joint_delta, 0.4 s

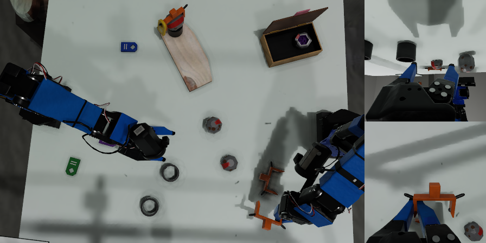R joints -55 -8 43 34 -69, -181 -200 77, -32 19 -93, 23 97 11, 4. L joints 10 1 45 -6 94, -76 49 58, -23 -73 -64, 96 -29 -2, 51. Camera -118 1 722, 16 2 -99, 12 -99 0

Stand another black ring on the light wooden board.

R500500500500500496 L583511428622499501
